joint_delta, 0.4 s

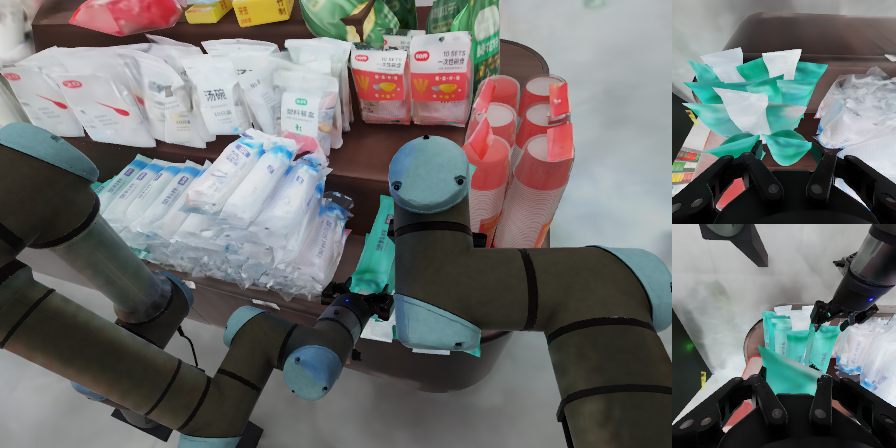R joints 104 -119 121 -114 -96 13, 339 -187 417, 37 1 -93, -2 100 0, 67. L joints -2 -81 128 -133 -35 -95, 334 -49 238, 82 2 -58, -1 100 1, 79. Camera -30 -231 952, 55 33 -77, 34 -93 -16

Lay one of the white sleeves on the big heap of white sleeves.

R500500500500500500460 L499577405457502570501
